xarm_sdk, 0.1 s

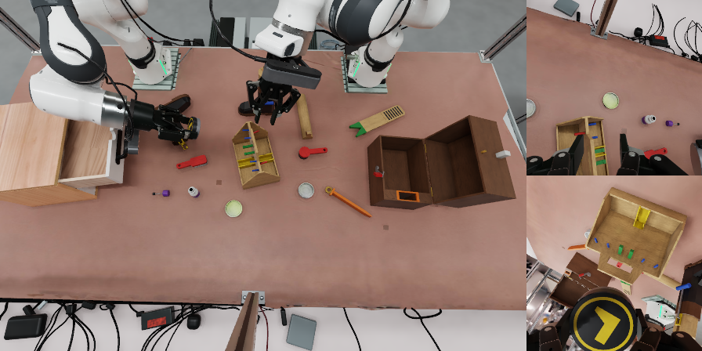R 481 -183 325, -7 84 -54, -86 -32 -39, 69. L 493 31 400, 47 -25 -85, 9 -94 33, 42. Camera 836 32 936, -32 -1 -95, -2 100 0
right.set_servo_cartesian([480.5, -183.0, 324.7, -144.3, 48.1, -41.3])
right.set_gripper_position(657)
left.set_servo_cartesian([493.2, 31.2, 399.6, 159.0, -24.7, 14.4])
left.set_gripper_position(402)

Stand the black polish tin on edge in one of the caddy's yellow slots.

right.set_servo_cartesian([501.3, -143.1, 311.4, -140.7, 52.2, -39.0])
right.set_gripper_position(277)
left.set_servo_cartesian([493.1, 31.2, 399.6, 159.0, -24.6, 14.3])
left.set_gripper_position(395)
